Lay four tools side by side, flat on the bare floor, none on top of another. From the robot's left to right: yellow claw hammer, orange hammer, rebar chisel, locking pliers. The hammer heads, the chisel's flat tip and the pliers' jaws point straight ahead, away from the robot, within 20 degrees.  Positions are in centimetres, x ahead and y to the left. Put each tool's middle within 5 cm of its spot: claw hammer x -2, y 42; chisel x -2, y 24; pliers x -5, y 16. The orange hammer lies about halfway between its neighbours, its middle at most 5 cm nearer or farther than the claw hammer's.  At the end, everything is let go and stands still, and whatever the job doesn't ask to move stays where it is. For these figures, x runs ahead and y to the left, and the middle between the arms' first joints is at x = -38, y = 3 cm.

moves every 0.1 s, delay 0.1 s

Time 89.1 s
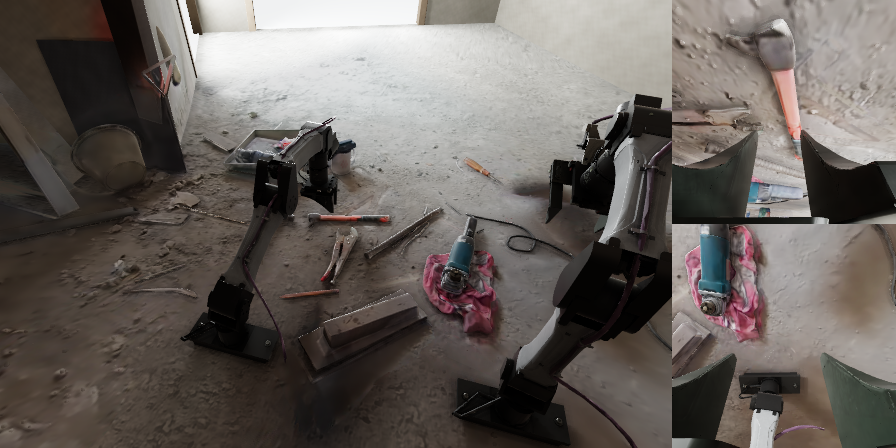C541 R619620385513589544595501470087 L497681474502600494514505599043

L491500513504490503500
L490501512504495503500
L489501510504498504500
L489500510505500504500
L490498510505501504500
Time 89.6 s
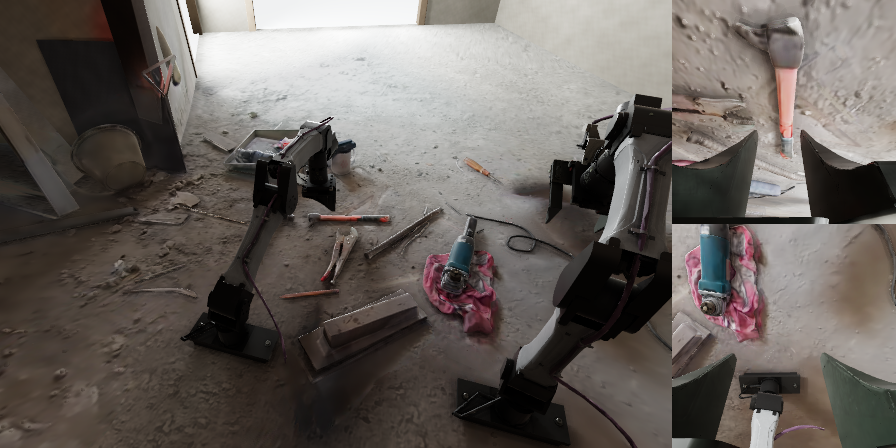C541 R619620385513589544595501470087 L497682475503600494505506600043

L490496507504501503500
L493494507504501503500
L495494505504501502500
L499494505503502501500
L500495501
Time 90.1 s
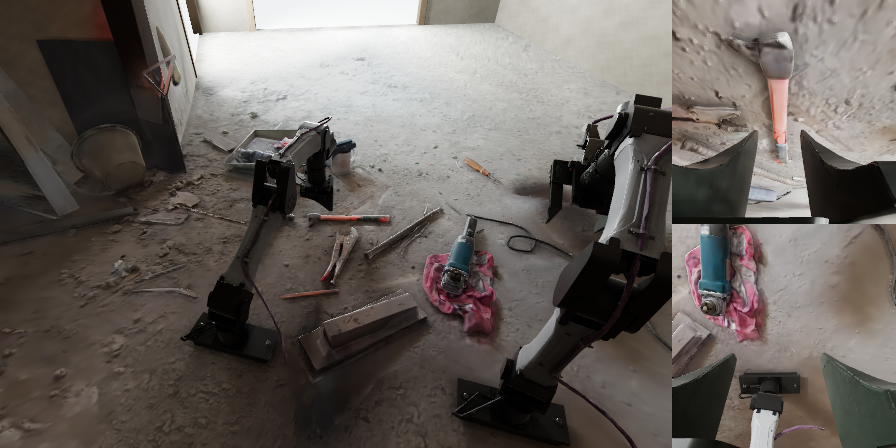C541 R619620385513589544595501470087 L495683477500600497505503600043

L501495501
L500503498
L500503498
L500503498
L500502499
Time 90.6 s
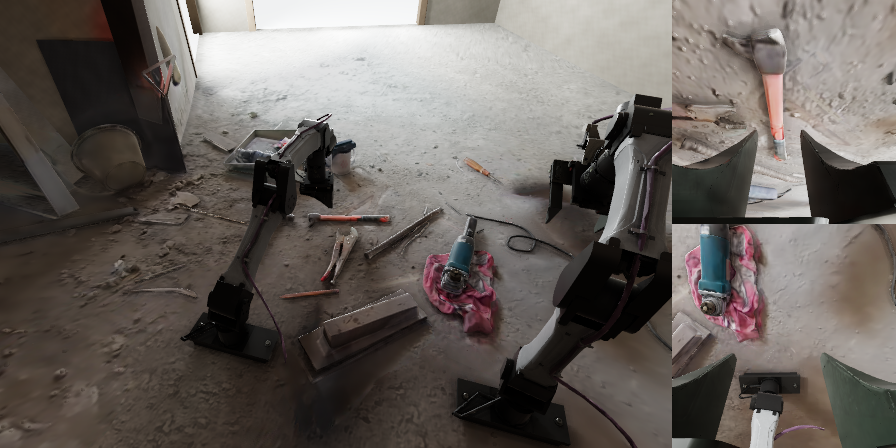C541 R619620385513589544595501470087 L495681478500600499506501600043

L500502499
L501503500
L501506500
L500507499
L501506499
L502511497499499500505
L502515495499498500505
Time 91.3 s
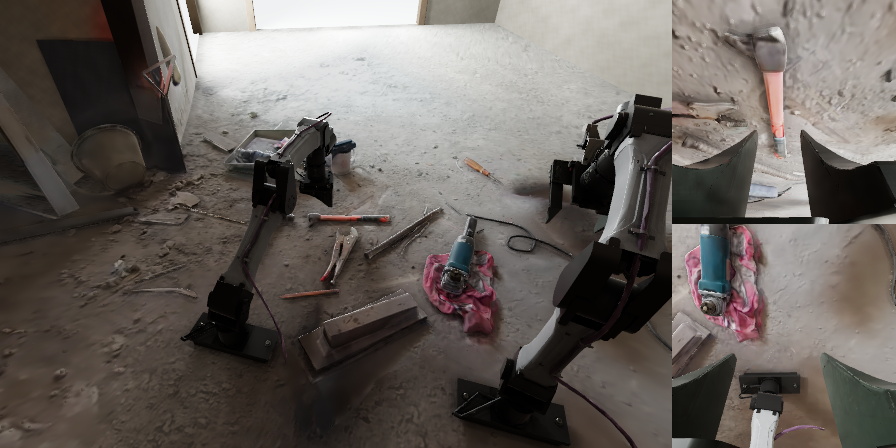C541 R619620385513589544595501470087 L495682478500600498506502600045

L503518492499497500500
L505508494502497499500
L506502498504497498500
L505503499504498498500
L505500499504498498500
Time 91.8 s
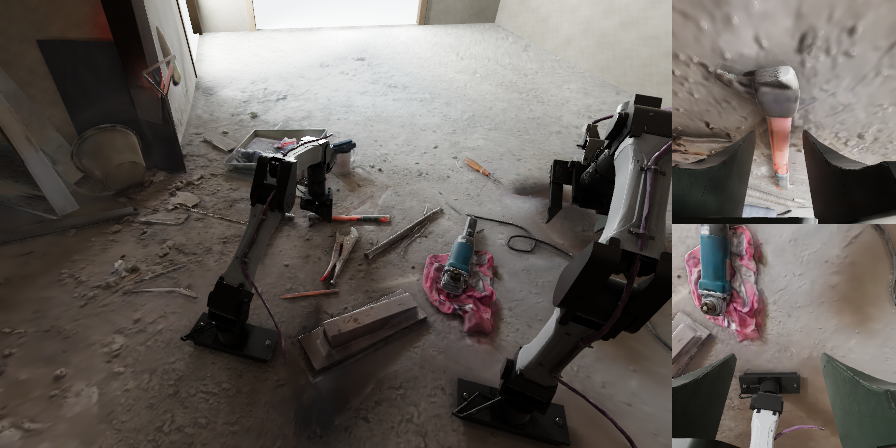C541 R619620385513589544595501470087 L494696476499600495504505600048

L505499499503499499500
L504499497
L504500497
L504500497
L504500497
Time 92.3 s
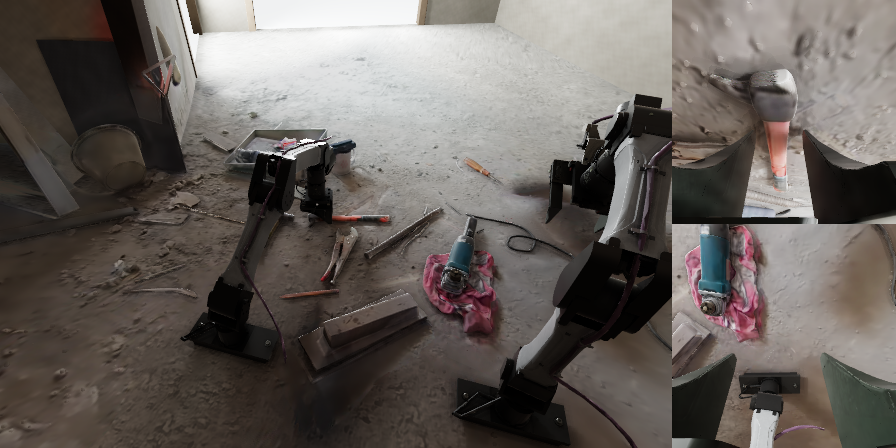C541 R619620385513589544595501470087 L494696476500600497504503600048

L504500497
L504500497
L504500497
L504500497
L503500497
L503500498
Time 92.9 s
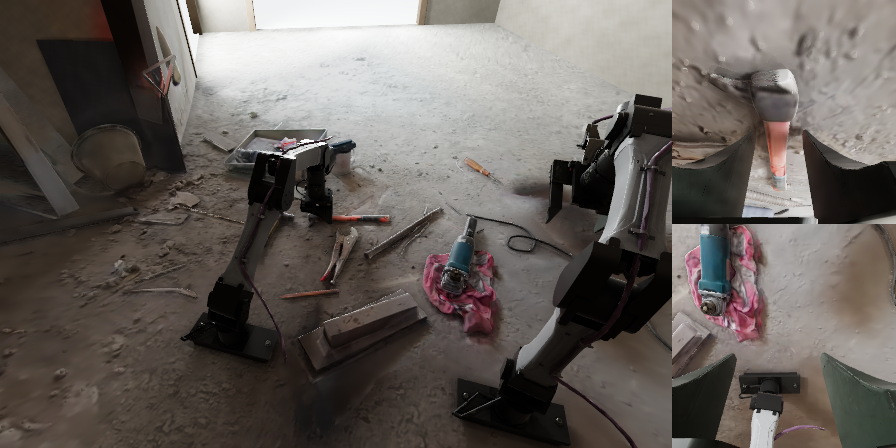C541 R619620385513589544595501470087 L495696476500600498502502600048

L503500498
L503500498
L502500498
L502500499
hold
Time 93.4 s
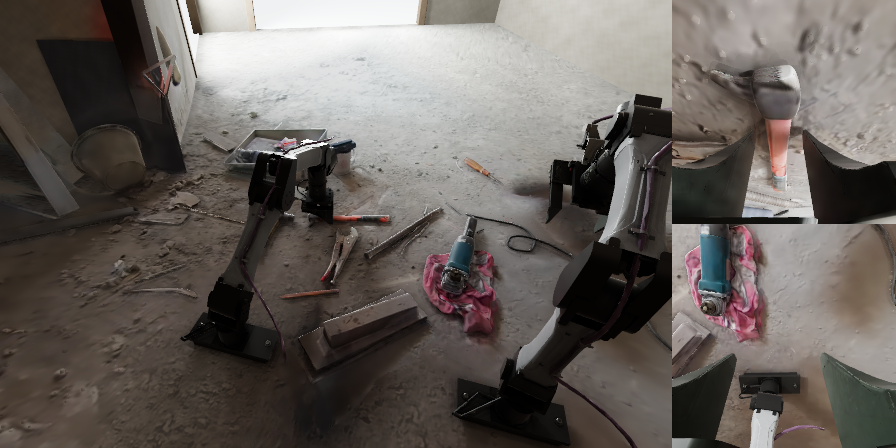C541 R619620385513589544595501470087 L495696476499600498502502600048

hold
L501500499499500499460
L501500500499500499460
L500499501500500499471
L498500501500500500480
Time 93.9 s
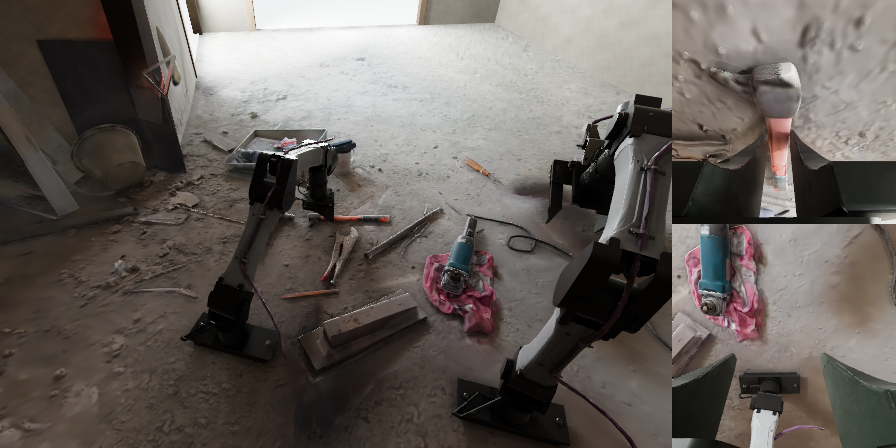C541 R619620385513589544595501470087 L496696476499600498503502600022

L498500501500500500480
L498500501500500500480
L498493501
L498487501
L499475502
L501464508503500499490
L502462511505499498490
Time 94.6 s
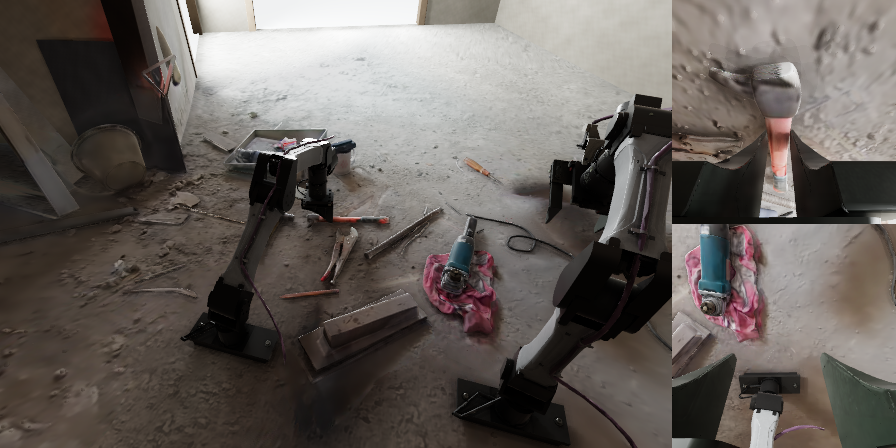C541 R619620385513589544595501470087 L495692473497600493503507600022

L502466512506499498490
L501477509504499498490
L501485508504499499490
L501491507503499499490
L500493506
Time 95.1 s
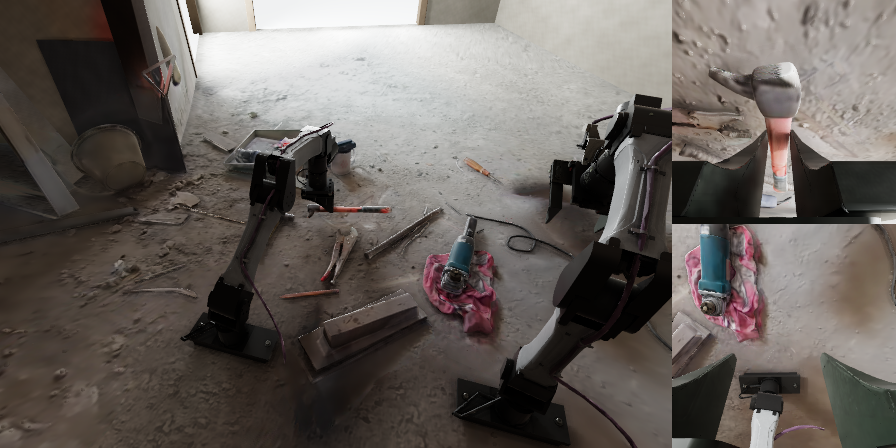C541 R619620385513589544595501470087 L495686475498600496503504600022

L500492506503499499490
L500491507503499499490
L500490506503499499490
L501492505
L500497501
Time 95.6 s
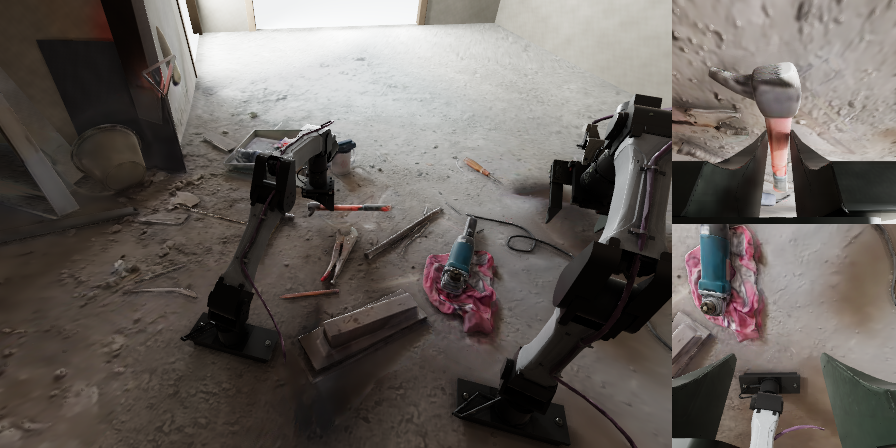C541 R619620385513589544595501470087 L496684476499600498503502600022

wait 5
L499499499500503500490
L498499499500505500490
L493499496500518500490
L487499494500531500490
L480499491500546500490
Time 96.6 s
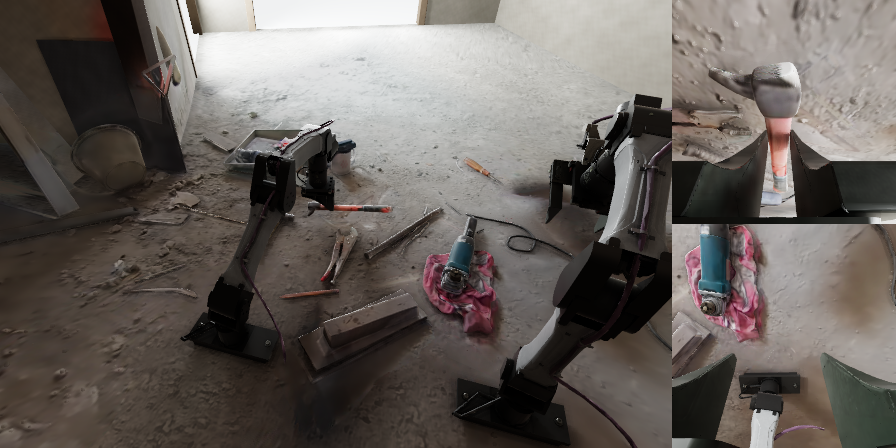C541 R619620385513589544595501470087 L496684475499600498515503599022

L474499489500556499490
L471500487500563499490
L470499484500567500490
L471495485501569499490
L471490486502570498490
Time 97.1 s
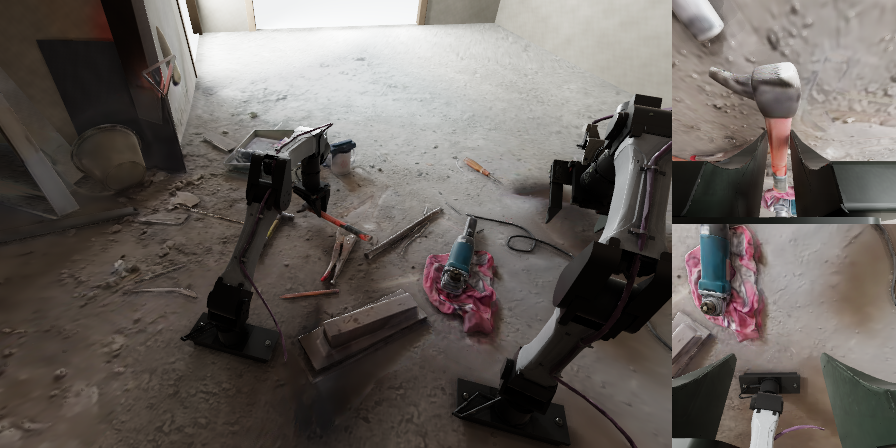C541 R619620385513589544595501470087 L486688470498600494576506564022

L471485489503570497490
L469484490504569497490
L472487492504562498490
L475491492503554498490
L481501495502539499490
